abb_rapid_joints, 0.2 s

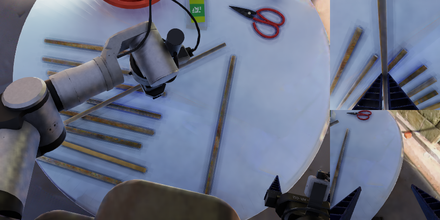R joints 42 -44 3 -145 -8 44 -57, 244 -314 131, 71 0 -71, 1 -100 0, 103. L joints -64 24 -57 -63 53 83 90, 428 102 50, 6 5 -100, -77 -63 -8, 11. Camera 136 -15 1143, 21 5 -98, 21 -98 0
T_ROB_R: MoveAbsJ [42.3,-44.0,3.2,-144.6,-8.5,43.5,-56.9], vmax, fine, tool0;
T_ROB_R: g_MoveTo 102.9;
T_ROB_L: MoveAbsJ [-64.0,23.9,-57.2,-62.7,52.6,82.7,90.5], vmax, fine, tool0;
T_ROB_L: g_MoveTo 11.1;

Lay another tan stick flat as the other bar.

T_ROB_R: g_MoveTo 103.2;
T_ROB_L: MoveAbsJ [-63.4,22.3,-56.0,-62.9,53.4,84.3,85.2], vmax, fine, tool0;
T_ROB_L: g_MoveTo 0.0;
